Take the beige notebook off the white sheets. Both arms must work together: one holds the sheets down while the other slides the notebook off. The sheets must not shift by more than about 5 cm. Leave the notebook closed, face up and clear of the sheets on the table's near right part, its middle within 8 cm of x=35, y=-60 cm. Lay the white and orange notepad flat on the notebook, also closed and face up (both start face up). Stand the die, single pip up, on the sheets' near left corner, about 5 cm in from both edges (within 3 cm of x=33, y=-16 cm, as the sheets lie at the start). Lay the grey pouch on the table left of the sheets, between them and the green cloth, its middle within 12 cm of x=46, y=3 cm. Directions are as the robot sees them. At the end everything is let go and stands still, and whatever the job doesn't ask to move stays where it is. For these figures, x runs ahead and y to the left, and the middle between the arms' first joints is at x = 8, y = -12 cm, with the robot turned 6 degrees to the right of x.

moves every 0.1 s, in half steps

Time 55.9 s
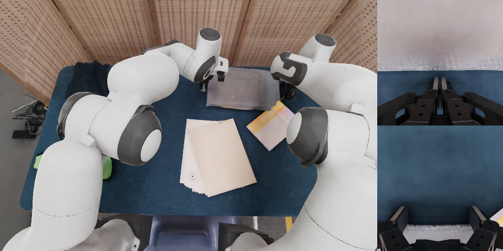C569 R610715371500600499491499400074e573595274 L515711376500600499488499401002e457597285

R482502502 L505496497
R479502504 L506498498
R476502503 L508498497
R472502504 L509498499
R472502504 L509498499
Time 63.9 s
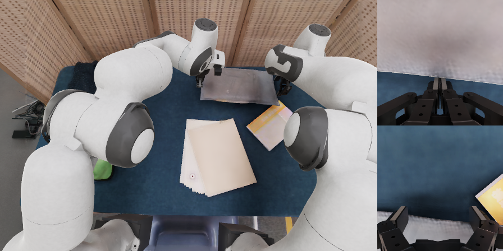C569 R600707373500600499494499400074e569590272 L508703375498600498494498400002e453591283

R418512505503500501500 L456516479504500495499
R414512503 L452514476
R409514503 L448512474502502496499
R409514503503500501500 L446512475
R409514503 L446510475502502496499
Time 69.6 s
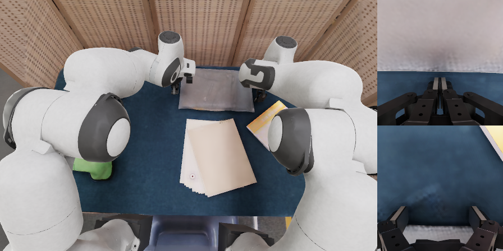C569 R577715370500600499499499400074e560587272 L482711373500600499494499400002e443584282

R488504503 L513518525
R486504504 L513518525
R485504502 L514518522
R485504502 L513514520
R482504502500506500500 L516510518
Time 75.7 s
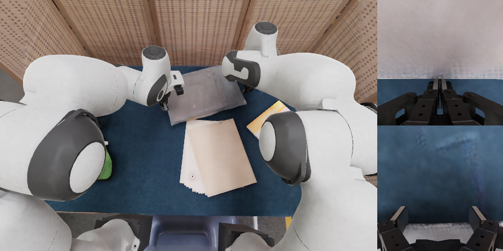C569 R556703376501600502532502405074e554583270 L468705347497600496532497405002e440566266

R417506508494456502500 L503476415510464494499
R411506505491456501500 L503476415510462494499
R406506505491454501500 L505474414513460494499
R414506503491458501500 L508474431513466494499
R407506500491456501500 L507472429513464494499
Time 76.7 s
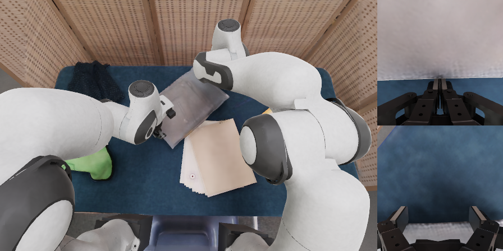C569 R527704381500600504570502428074e546588273 L461705315497600493569498428002e438555248

R408508485490460499500 L510468456516464495499
R405510485490458499500 L511468458517464494499
R411510483490460499500 L511468465517466494499
R409510480489460498500 L509468466517464494499
R406510479489460498500 L508466469517464494499
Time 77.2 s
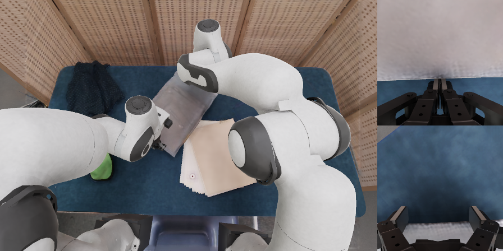C569 R510704381499600504583502445074e541591274 L460706302496600493583499444002e436552241

R410510477491462496500 L509466473517464494499
R408510475491462496500 L508466476517464494499
R409512472491460496500 L510466479517464494499
R411512471491460496500 L512468481517464494499
R412512470490460495500 L511468484517464494499
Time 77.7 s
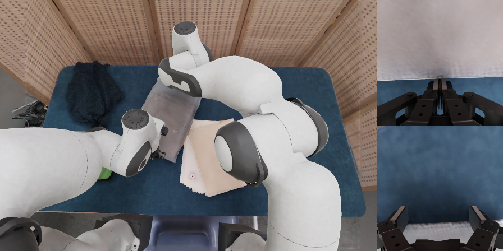C569 R491704379499600504593503464074e535594275 L459705291496600492593500462002e435550235

R414512469490462495500 L511468488517464494499
R415512467490462495500 L510466489519464493499
R444512472490470495500 L509466504519474493499
R445514473490470495500 L512468507520472494499
R442516473490468495500 L515470509520470494499
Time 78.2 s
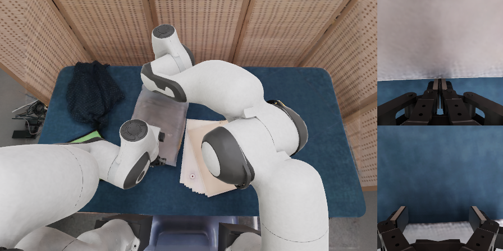C569 R474704376498600504598503482074e528598275 L460705284497600492598502480002e434549230

R437518471491464494500 L517474508518466495499
R450532470491472494500 L508488512517474494499
R470544472490480492500 L499502517517482494499
R493552478490488492500 L497510525517490494499
R510552482490492495500 L500516531517492494499
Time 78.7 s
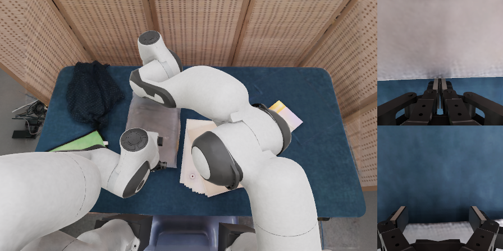C569 R463709373498600503600502493074e524603275 L460707280497600494600502491002e434549229

R517546487491494494500 L502518537516494495499
R520540490491494494500 L504520540513496494499
R519534493494494494500 L502518541511496495499
R517530494494494494500 L501518542511496495499
R517520501494494494500 L500510538511496495499
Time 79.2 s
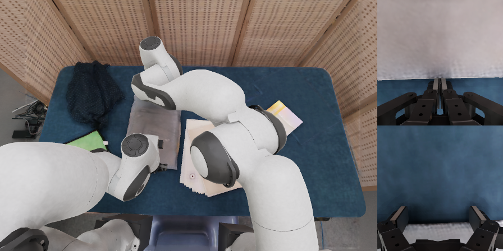C569 R464714372498600502600502493074e523606276 L460711279498600496600502492002e437551235

R518512505494494494500 L500504533511496495499
R518512505494494494500 L498500530510496496499
R518510510494494494500 L498496523508496497499
R520506513494496494500 L496496517508498497499
R521504518495496496500 L496496512508498497499
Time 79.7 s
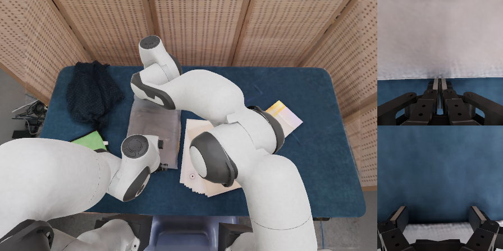C569 R463715373499600501600501494074e523608277 L461712280499600497600501492002e437551236

R521504518495496496500 L496496512508498497499
R520504516495496496500 L495498510508498497499
R520504513496496498500 L494498509506498498499
R519506512 L493498507506498498499
R519506512 L492498505
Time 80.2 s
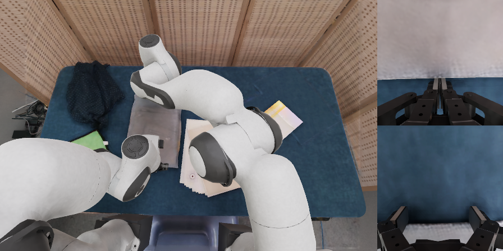C569 R464714373500600501600500495074e523609277 L461712280499600498600501492002e437551237

R519504512 L490498506
R519504512 L489500505
R517504508 L489500502
R515504505 L493500500
R508500502
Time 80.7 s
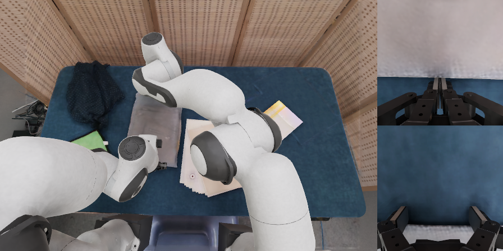C569 R465715375499600499600501495074e523611278 L460712281500600501600500493002e436551237

R504500500
L502500496
L502500496
L502500496
L502500496
L502500496
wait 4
R503498512 L499498487491500501499
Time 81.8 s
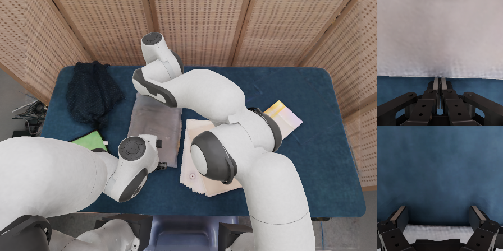C569 R466715375500600499600500496074e523612278 L460712281500600501600500493002e436551236

R503494527 L498494475482502502499
R503476531 L496482472478504502499
R502456537 L497466476478506502499
R503426534 L500444488479504501499
R504400528 L506430494480502498499
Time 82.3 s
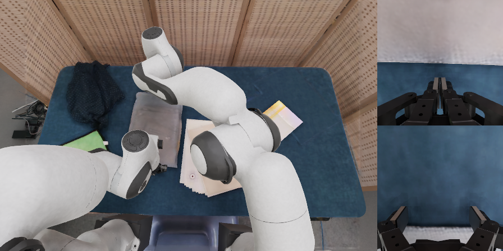C569 R468711378502600498600498496074e524612278 L460709277497599489600502493002e436550232

R530408514502506503494 L516428499485502498499
R555422501499512503494 L525434503488502496499
R576442489498516504495 L532442501490502495499
R589462476496518505500 L546456502490502495499
R592474470497520507500 L560466502492502495499
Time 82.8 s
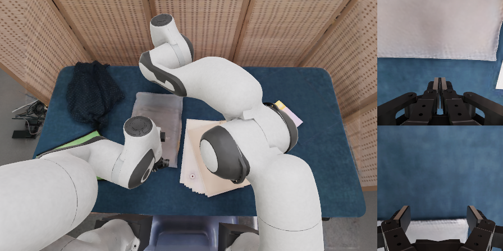C569 R480701380503600498600497492069e529603277 L463700279496599484600502492002e433548222

R590480466497522507500 L574470505492502495499
R565480468499520506500 L565478499492500495499
R565478468500520507500 L571482500492500495499
R567478472500522507500 L577486501492498495499
R579478471500524507500 L585488503491498496499
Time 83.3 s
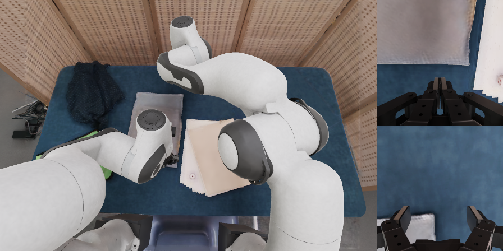C569 R495702376502600496599498485069e538594275 L473695283497599486600502491002e434548222

R566478477500522507500 L573492499489498498499
R571478478502524506495 L577496501488498496499
R576478478502524506495 L579500502489498498499
R584478475502524506495 L586500505489498498499
R568478480500522504500 L574502500489498498499
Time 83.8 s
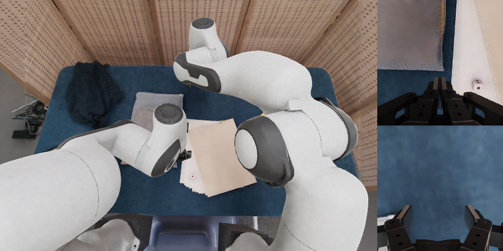C569 R509701372500600494597498476064e545588273 L484693286497599486600501491002e437549225

R573478480500522504500 L576502504489504498499
R575478481502524506500 L577504506492506498499
R584478480503524505500 L584502508493510497499
R569478482503522505500 L569504504493508500499
R574478482503520505500 L568506506494512499499
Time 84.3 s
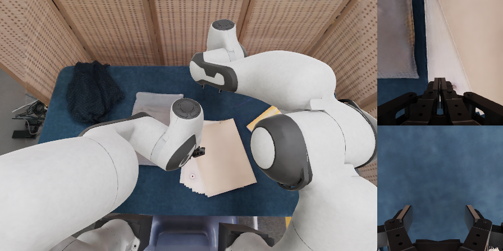C569 R524701369500600493595498468064e550583270 L496692288499599486599499488002e440550231

R575478481503522505500 L570508510497516499499
R583478481502522506500 L577508513499520498499
R569478485503520505500 L567508509497516499499
R573478484503518505500 L570512510499518498499
R576480485504518507500 L572514513502520499499
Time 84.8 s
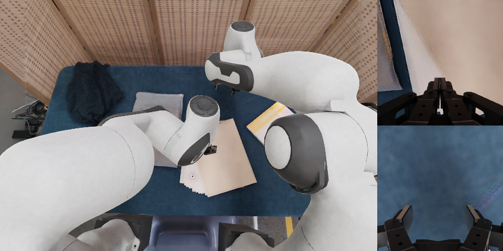C569 R538701366499600492591497459064e555580268 L506691292499599489597498478002e444552236

R584480482503520508500 L579514516503522498499
R570480487504518507500 L569514511501518497499
R574478486503518505494 L571516512501518497499
R577478487503518505494 L573518515501520497499
R585478484503520505494 L581518520502524496499
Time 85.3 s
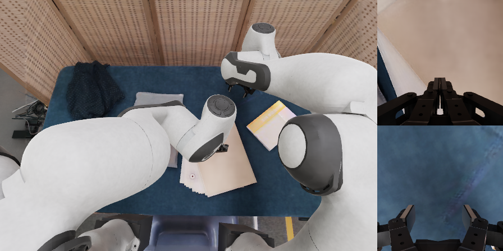C569 R553701363498600491587497451058e560578266 L517692295500600493594498466002e447555241

R570478487504516507500 L569518515502520496499
R574478486504516507500 L573520515502520496499
R576478485504518507500 L573520515502522496499
R585480484503520505500 L580520518503524498499
R568480488503516505500 L568518514502520499499
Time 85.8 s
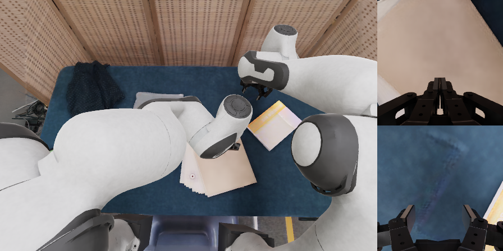C569 R568701361496599490583498444058e565577264 L528693298502600498590497456002e452558246

R572480487503518505500 L570518517503522498499
R574478486503518505500 L571520519503524498499
R585478484503520505500 L576520523505526497499
R569478485503516505500 L564520519503522498499
R573476484503518505500 L568520521503524498499
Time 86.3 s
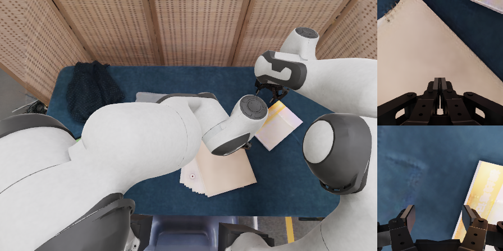C569 R583701358495599490578498437058e570577263 L540693302504600501584497446002e457562251

R575476483502518506500 L569522523503526498499
R584476482502520506500 L577520527505528497499
R569476489502516506500 L564520523503522498499
R573476492503516505494 L567522524504524500499
R576476497503518505494 L570522524504526500499
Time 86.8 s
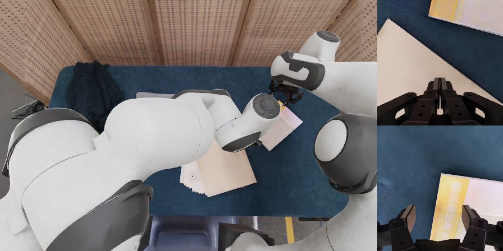C569 R597701353494599489573497431054e574577261 L550694305507600504577497437002e461566255

R582476498503520505495 L574522527506528498499
R572476502503518505500 L563522521504524500499
R566480503503516505500 L558522520504522500499
R556482507504514507500 L551520517506520501499
R550486511504512507500 L547518518504518502499
